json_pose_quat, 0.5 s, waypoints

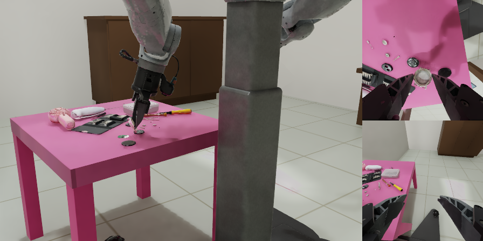R 244 -199 165, 78 13 -61, 16 -99 0, 79. L 217 214 43, 16 25 -95, -93 37 -6, 41. Camera -669 613 323, 81 -51 -28, -53 -85 0
{"right": {"position": [0.244, -0.199, 0.165], "rotation": [0.036, -0.893, -0.071, -0.442], "gripper": 0.079}, "left": {"position": [0.217, 0.214, 0.043], "rotation": [0.140, -0.557, 0.817, 0.059], "gripper": 0.041}}

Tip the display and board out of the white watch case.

{"left": {"position": [0.204, 0.159, 0.040], "rotation": [-0.011, -0.591, 0.805, -0.050], "gripper": 0.034}}
